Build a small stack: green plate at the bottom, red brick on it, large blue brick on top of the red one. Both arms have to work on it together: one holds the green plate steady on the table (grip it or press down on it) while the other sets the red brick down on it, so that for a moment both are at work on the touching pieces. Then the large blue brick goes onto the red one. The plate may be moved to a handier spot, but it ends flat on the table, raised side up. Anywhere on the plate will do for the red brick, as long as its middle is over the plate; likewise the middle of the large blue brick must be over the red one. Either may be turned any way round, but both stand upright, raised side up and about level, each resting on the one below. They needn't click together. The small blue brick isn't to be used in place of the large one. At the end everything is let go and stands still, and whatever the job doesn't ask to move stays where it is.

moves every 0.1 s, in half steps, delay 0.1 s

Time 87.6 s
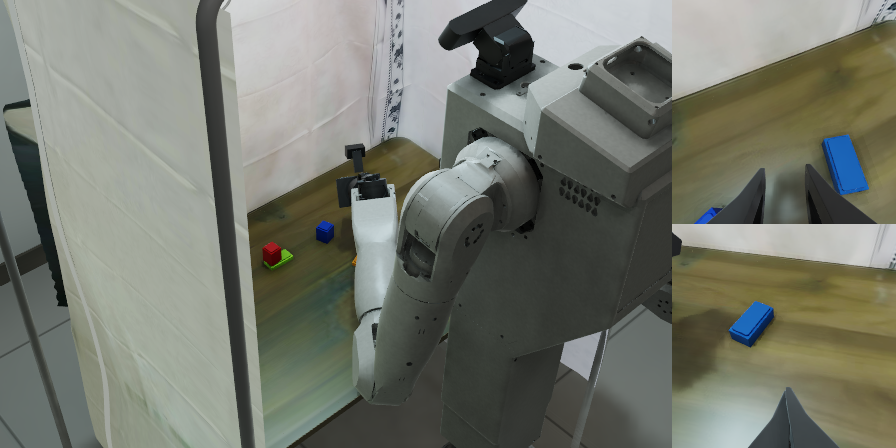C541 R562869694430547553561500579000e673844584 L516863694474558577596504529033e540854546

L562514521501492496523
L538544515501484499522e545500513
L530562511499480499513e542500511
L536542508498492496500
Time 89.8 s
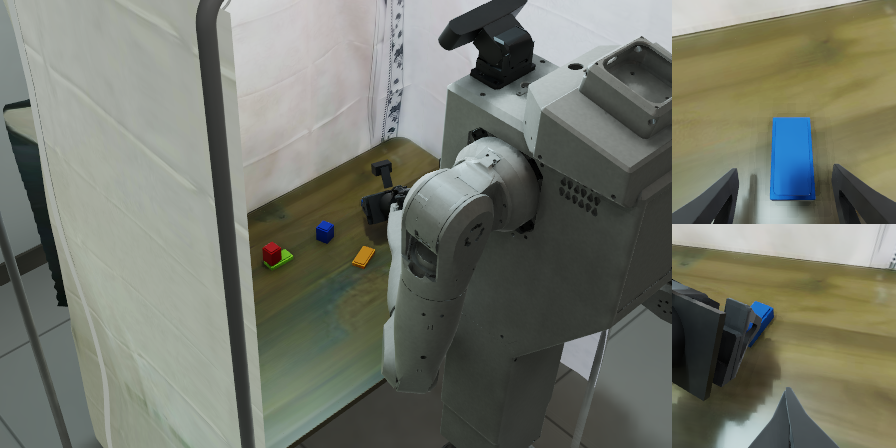C541 R562869694430547553561500579000e673844584 L529882700465559572590502543058e550854553

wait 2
L492514515
L485526529500498500500
L481534536
L486530536
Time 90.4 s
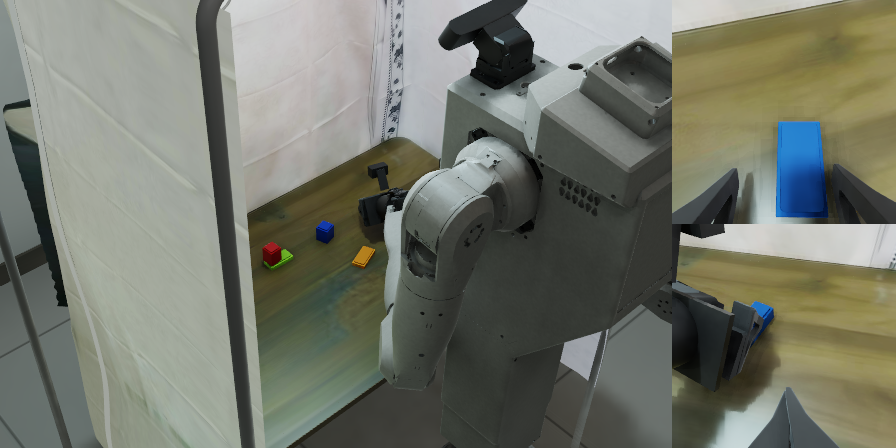C541 R562869694430547553561500579000e673844584 L526887703463560571590502544058e549853555

L496518526
L501514511e484498512
L504508504500500500461e486498504
L506504503500500500461
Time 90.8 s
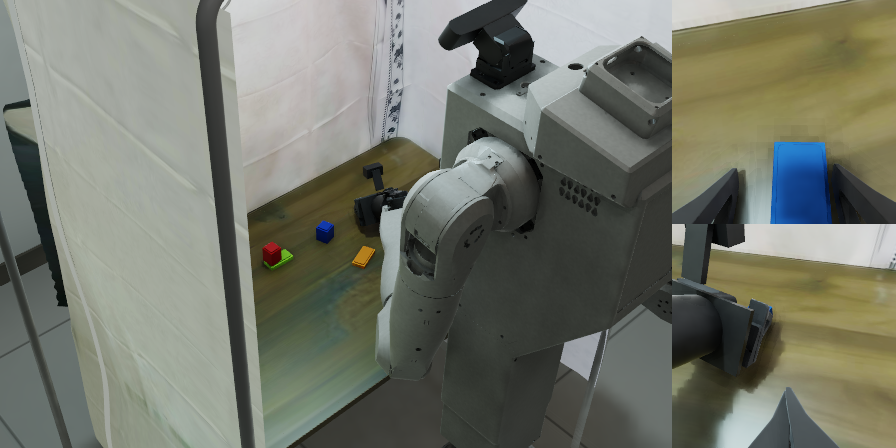C541 R562869694430547553561500579000e673844584 L527889707465559573590501543046e547853559

L496502499500500500474
L496502499500500500490
L499502499500500500490
L500500500500500500490
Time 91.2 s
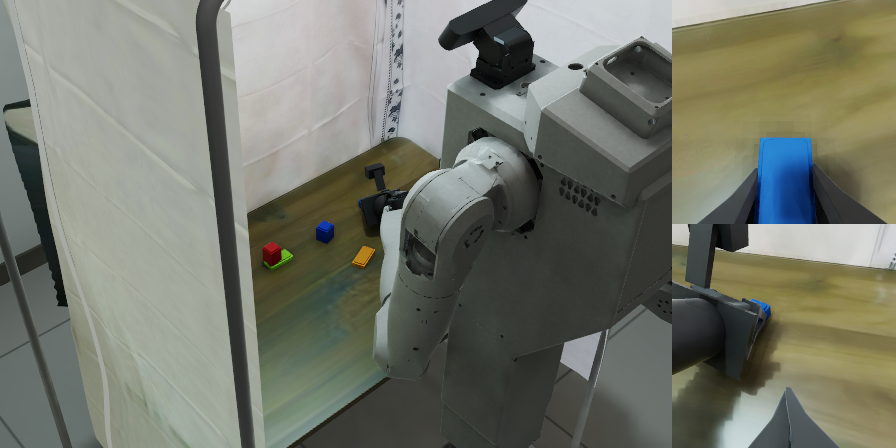C541 R562869694430547553561500579000e673844584 L526889707464559572590501544031e547852559

L501492499
L501482499
L500454500
L500432500
L501448501
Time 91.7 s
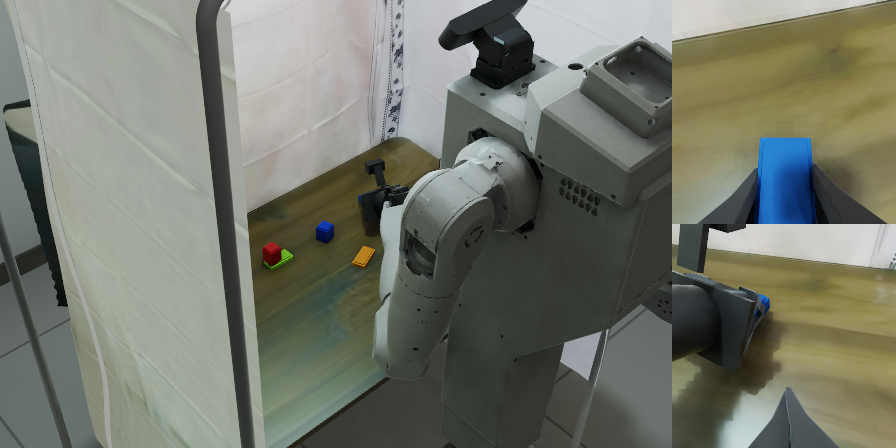C541 R562869694430547553561500579000e673844584 L525882707464559572590502544031e546852559

L504480501
L504504498
L504506498
L504504498
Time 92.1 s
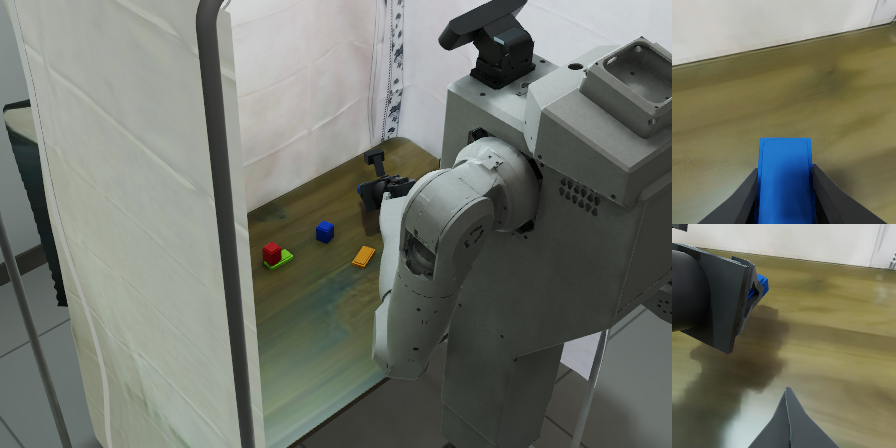C541 R562869694430547553561500579000e673844584 L525879707464558573590501544031e546852559

L504502498
hold
hold
hold
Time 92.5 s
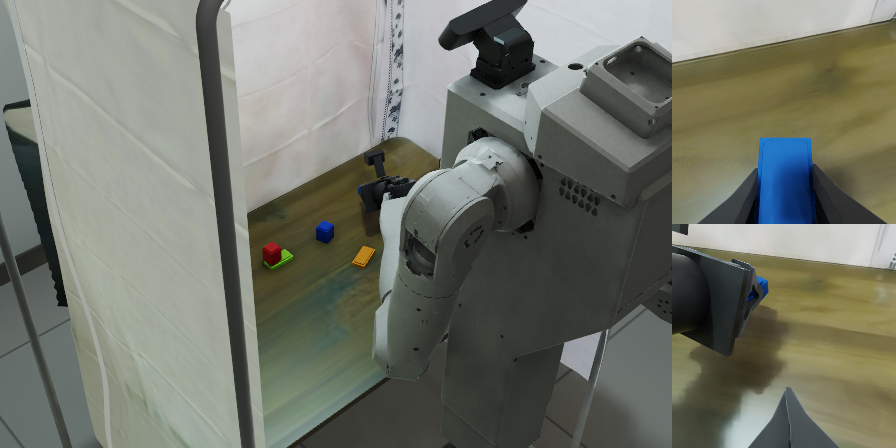C541 R562869694430547553561500579000e673844584 L525879707464558573590501544031e546853558

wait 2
L483480482
L468460463
L452456449
L443470441
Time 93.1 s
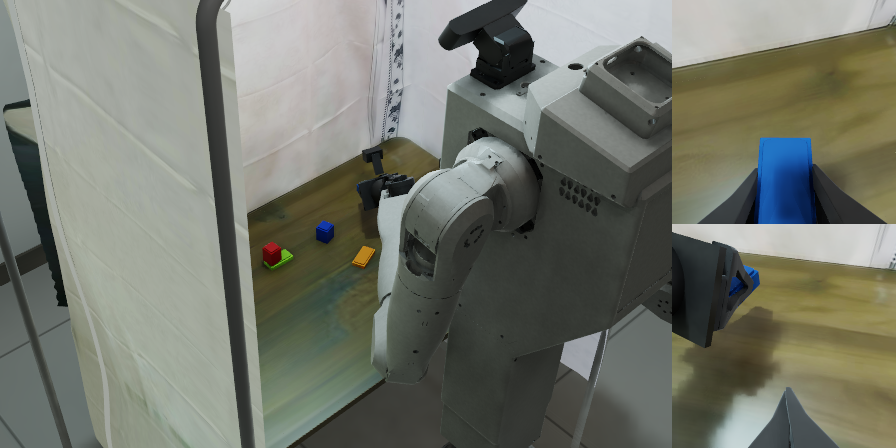C541 R562869694430547553561500579000e673844584 L521872702464558573590500544031e544853554

L451480440
L456486441
L457484443e456498444
L454486443e453496444
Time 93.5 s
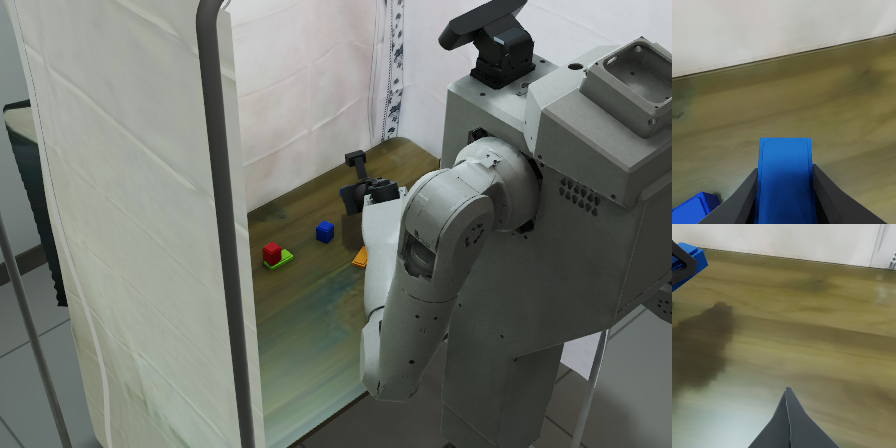C541 R562869694430547553561500579000e673844584 L513869691465559573590500544031e538854544

L447490439
L444492439
L451496440
L454498440
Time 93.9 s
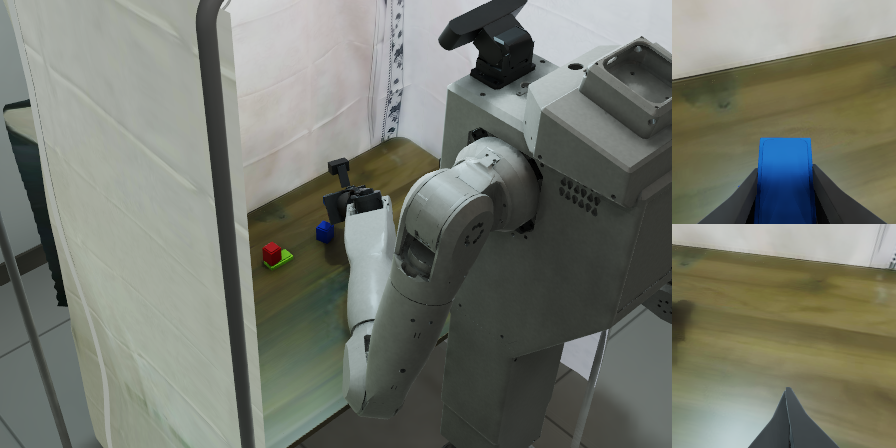C541 R562869694430547553561500579000e673844584 L502867680464558573590501544031e531852534

L451498440
L451500440e447482439
L449504440e444478439
L445504442
